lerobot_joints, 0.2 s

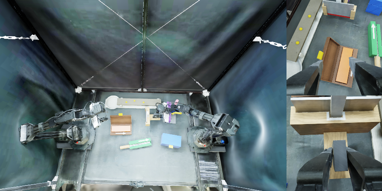R joints -40 -7 44 69 30 -93, 160 -108 127, -1 73 -68, 100 0 -2, 16. L joints 19 -50 40 2 50 -1, 93 226 299, 26 -71 -65, -94 -34 -1, 40. Camera -218 -1 1239, 44 -1 -90, 2 -100 2
{"right_j1.pos": -39.7, "right_j2.pos": -6.7, "right_j3.pos": 44.4, "right_j4.pos": 68.9, "right_j5.pos": 30.2, "right_j6.pos": -93.4, "right_grip.pos": 25, "left_j1.pos": 19.2, "left_j2.pos": -49.8, "left_j3.pos": 40.3, "left_j4.pos": 1.8, "left_j5.pos": 49.9, "left_j6.pos": -1.3, "left_grip.pos": 64}

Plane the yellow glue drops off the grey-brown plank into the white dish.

{"right_j1.pos": -44.7, "right_j2.pos": -5.6, "right_j3.pos": 37.4, "right_j4.pos": 59.4, "right_j5.pos": 36.3, "right_j6.pos": -86.7, "right_grip.pos": 0, "left_j1.pos": 19.2, "left_j2.pos": -49.8, "left_j3.pos": 40.3, "left_j4.pos": 1.8, "left_j5.pos": 49.9, "left_j6.pos": -1.3, "left_grip.pos": 64}
